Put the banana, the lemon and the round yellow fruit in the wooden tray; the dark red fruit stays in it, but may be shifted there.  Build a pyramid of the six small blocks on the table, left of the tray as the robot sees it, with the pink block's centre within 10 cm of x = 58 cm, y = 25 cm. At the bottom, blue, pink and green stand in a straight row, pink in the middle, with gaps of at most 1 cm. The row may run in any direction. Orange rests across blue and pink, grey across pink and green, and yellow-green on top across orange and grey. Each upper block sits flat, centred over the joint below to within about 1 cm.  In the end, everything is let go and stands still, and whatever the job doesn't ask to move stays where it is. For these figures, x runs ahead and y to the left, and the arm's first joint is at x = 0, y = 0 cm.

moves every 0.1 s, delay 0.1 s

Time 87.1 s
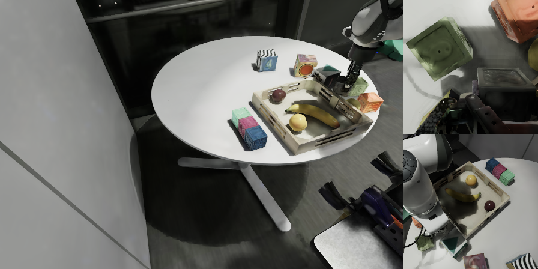C546 R629618423500600501451501413055e631480332

R450440475499509500490
R432461470499513500490
R421484468499516500490
R419498470499518500490
R421504471499520500490
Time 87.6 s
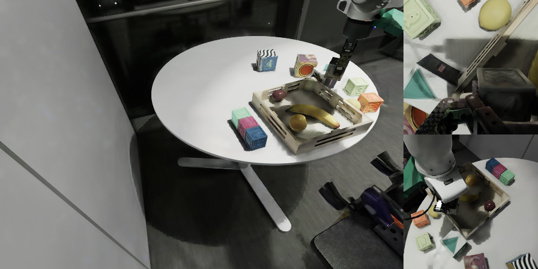C546 R605602414500600500440500420055e625470319

R424504473499520500490
R426503474500521499490
R425502474500521499490
R425503474501522499490
R424504474501521499490
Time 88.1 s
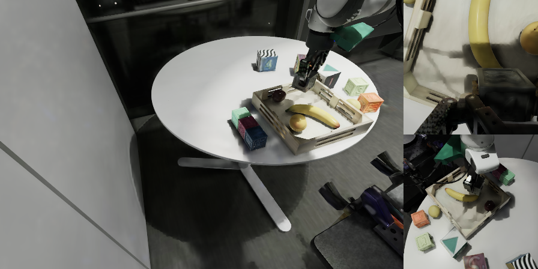C546 R575603402500600499422499437055e616469316

R424505476501521499490
R423506479501520499490
R422509483501519499490
R421512486500518499490
R428519490500515499490
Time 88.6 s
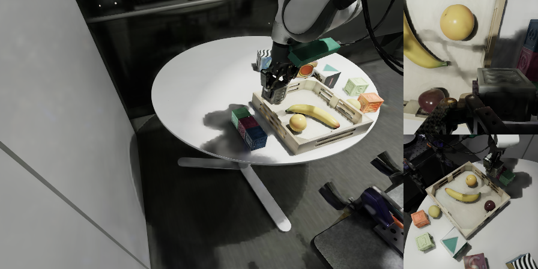C546 R546604389499600500409499458055e606472313

R436524493500513498490
R454528499500509498490
R470530504500507498490
R485526508500504498490
R493521511500503499490
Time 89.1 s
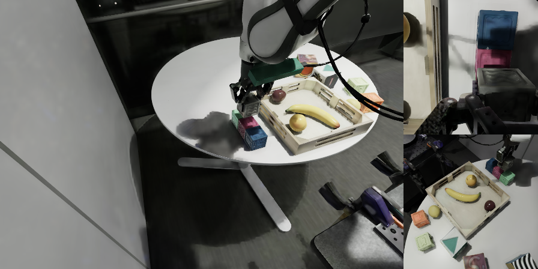C546 R529612383500600499406499466055e597478315

R497516511
R499514511502503500490
R499510511502503500490
R499507510502502500490
R499505509
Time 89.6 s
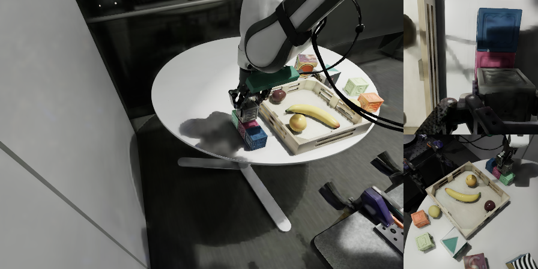C546 R529616383500600498406499467055e595480317

R498504509
R498504509
R498504509
R498504508
R498504506
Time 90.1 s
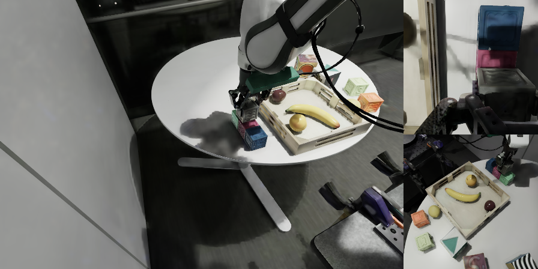C546 R530617385500600500405500468055e595481318

R498502504
R498501502
R498500501
hold
R499499498
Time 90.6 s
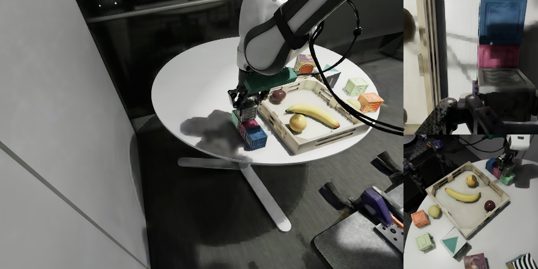C546 R529618386500600500405500468055e594482319

R500499498
R500499498
R500499498
R501499498
R501499499
R502499499
R502499499
R501499499
R501499498
R501499498
R501499498
R501499499
hold
R501501499
R501503499
R501503499500500500516
R501503499500500500516
R501503499500500500516
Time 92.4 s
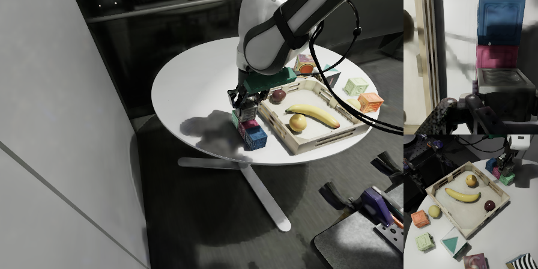C546 R529618386500600500405500468060e595482319

R501503499500500500510
R501503499
R501502499
R501502500
hold
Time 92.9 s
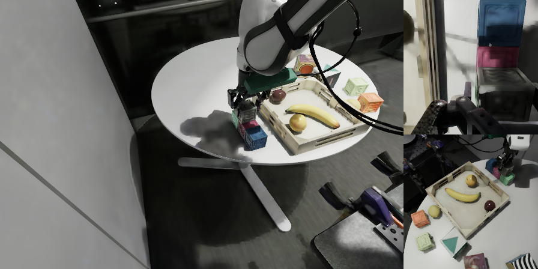C546 R529618385500600500405500468070e595482319

hold
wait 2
R500488500500501500515
R501476499500502500515
R506453500500506500514
R511432500500509500500
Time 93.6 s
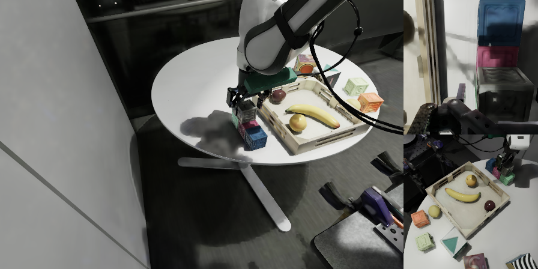C546 R529616386500600500405500470085e597480317

R536434502499517500500
R559445504499523500500
R577471506499530500500
R584492508498535501500
R585506506498539502500
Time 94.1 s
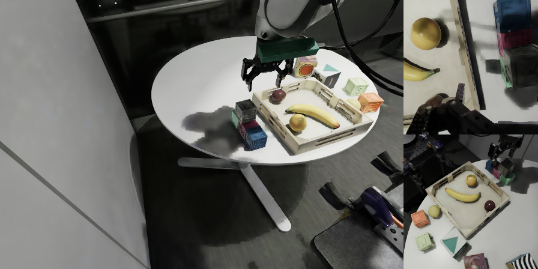C546 R548599392502600501400502498085e605471312

R581511507499541503500
R580512506499543503500
R578510506500544503500
R578508506500544503500
R577507507501544503500
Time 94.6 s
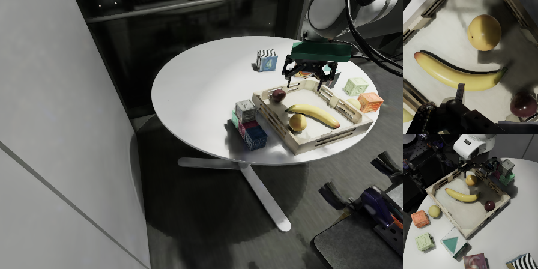C546 R581606397503600499413503550085e613468312

R577506508501543503500
R577507508501542503500
R577507509501539503500
R577509511501537503500
R570509510501531503500
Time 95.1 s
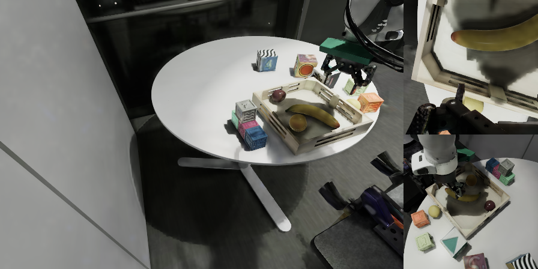C546 R613611400502600499449502586085e620468315

R563511509501526502500
R539509506501517502500
R517506505501510502500
R500502504502505502500
R493500505502503502500
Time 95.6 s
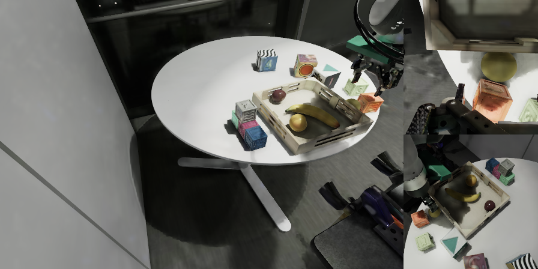C546 R631614401502600498468502595085e624469318

R493499504502502502500
R493499504
R494499503
R497499502
hold
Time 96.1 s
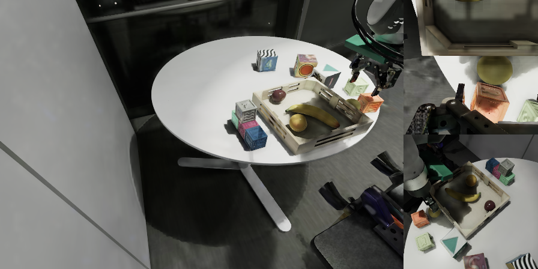C546 R628614402500600500470500595085e623469318

R502500501
R503500501
R503500500
hold
hold
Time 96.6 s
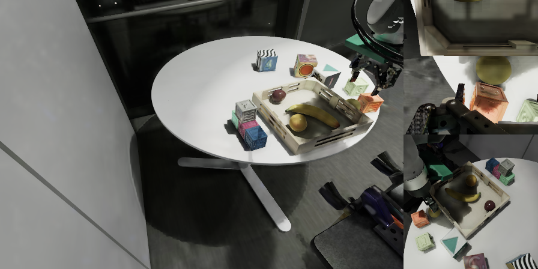C546 R629613403500600500470500595085e623469318

hold
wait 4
R499510504
R497520507
R497536508
R496548509
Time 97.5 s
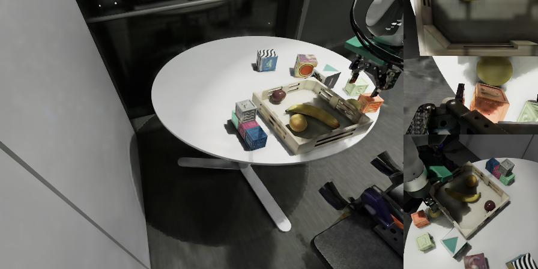C546 R629617403500600500470500595085e622471321

R497549508
R498545506
R499533504
R499522501
R498510502
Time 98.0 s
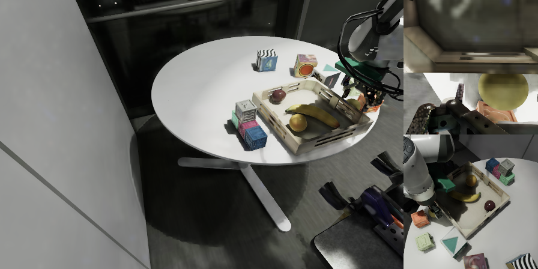C546 R629633402502600499469501595085e618479329

R496502503
R496498504
R495498504
R495498504
R495498504
R497498503
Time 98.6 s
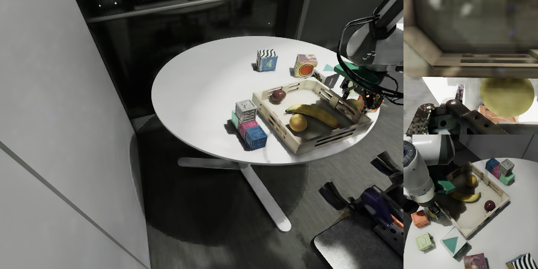C546 R629634402501600500469501595085e619480331

R498498502
hold
R499498499
R499498498
R499498498
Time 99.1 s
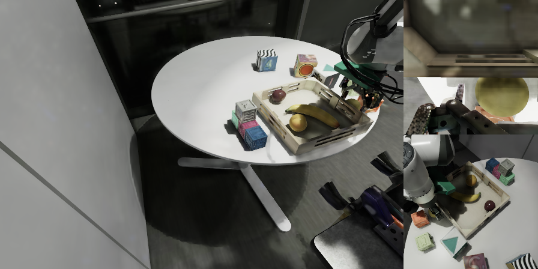C546 R628633403500600500470500595085e620480331

R499498498
R499498498
R499498498
R500499498
R500499498
R500500497
R500500497
R500500498
R500500498
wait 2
R500499499500500499460
R500499499500500499460
R500499499500500499460
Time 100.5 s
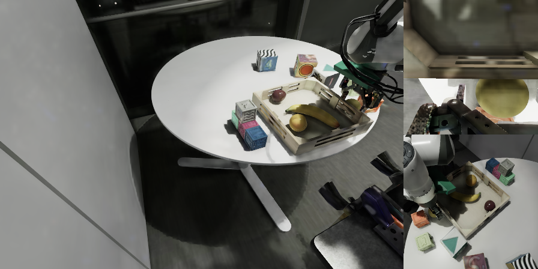C546 R628633403499600500469500595068e620480331

R502500499500500499460
R503500500500501499460
R503501500500501499460
R502501501500501499460
R501501501500500500460
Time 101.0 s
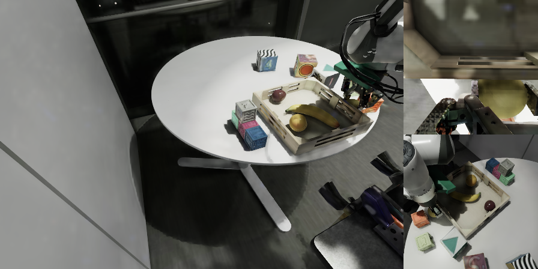C546 R628633402500600500469500595056e620479330

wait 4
R503489501
R506477500
R504453501
R500432500
R476429507
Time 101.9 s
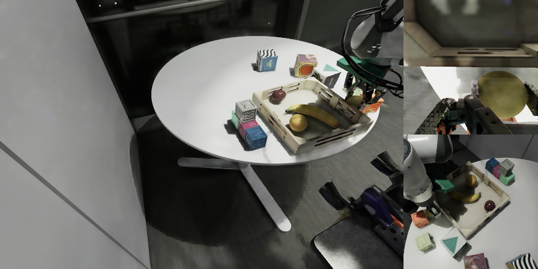C546 R631625404501600499469501595056e620476326

R454434512
R433459522
R423482532
R427513540
R434536545499498497490
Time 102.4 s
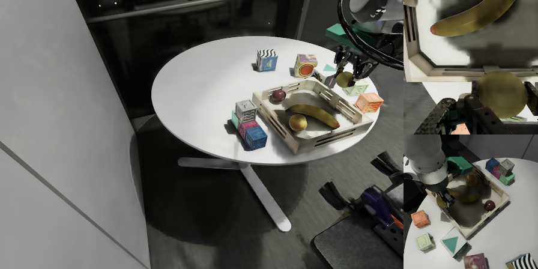C546 R608606410498600501470499595056e617471319

R457557538499499497490
R475568531
R490563521
R496551515
R496535511
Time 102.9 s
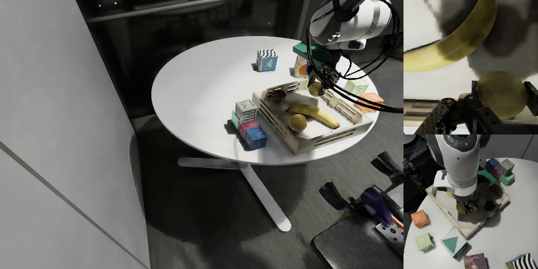C546 R598625416503600499468502595056e608482328

R495522509501500503490
R496516508501500503490
R497514507501500504490
R497513507501500504490
R497512507501500503490
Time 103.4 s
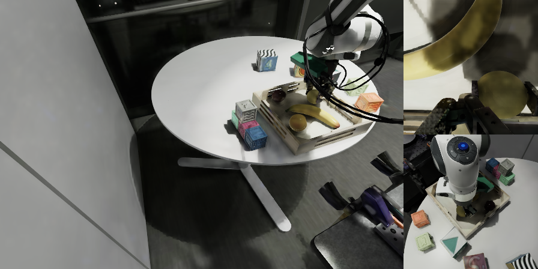C546 R598630416503600498469503595056e607486331

R496510507501499503490
R495509507501499503490
R495508508502499503490
R495508508502499503490
R496508507
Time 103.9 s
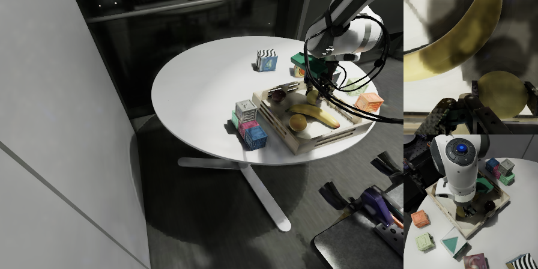C546 R598631416502600499469501595056e607487332

R498506505
R499504504
R499504502
R500504500
R500504499
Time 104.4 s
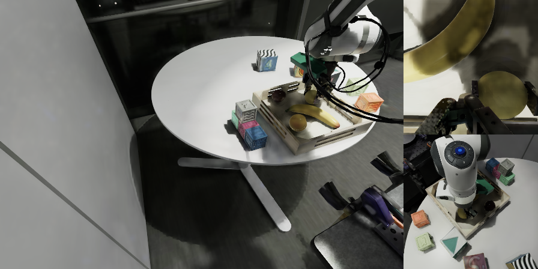C546 R598631418500600500469500595056e607488333

R500504499
R500504499
R500504499499500500516
R500504499499500500516
R500504499499500500516
R500503499499500499511
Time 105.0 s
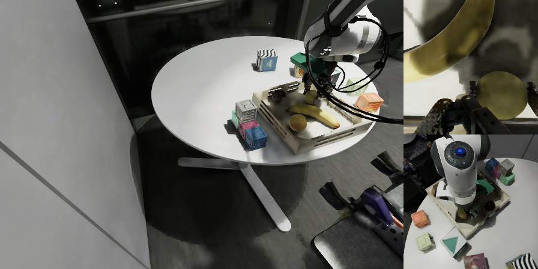C546 R598633418500600499469501595072e607488333

hold
R499496500
R499494500
R500495499
R500495497
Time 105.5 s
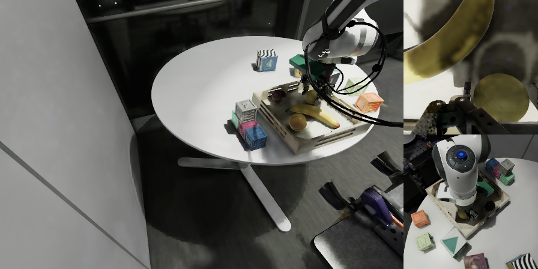C546 R597634419500600500468500595072e607489334

R501496496
R501496496
R501484495500500500515
R501472494500500500515
R507452493500501500513
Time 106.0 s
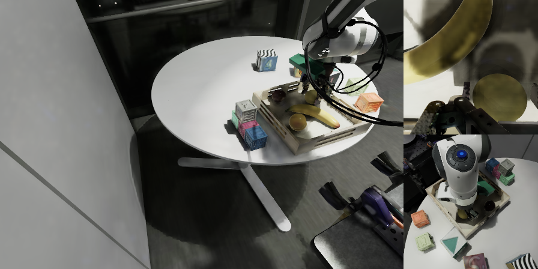C546 R597631419500600499468500595085e608487332

R514436490
R537439483500505499500
R557449476500509498500
R575471472500512498500
R583489471499514498500
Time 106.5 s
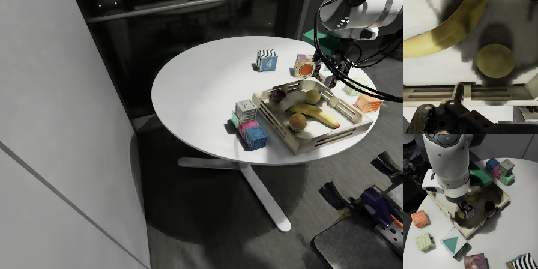C546 R608612417499600500475500597087e613477325

R586501472499514498500
R585507475500514498500
R577507478502511499500
R568506479502509499500
R542502485502505500500
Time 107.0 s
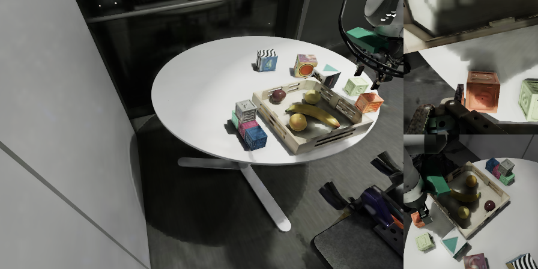C546 R640614408501600497493503600087e622472322

R520499491503502501500
R504497497503500501500
R498497499503499501500
R497498499503499501500
R498499499
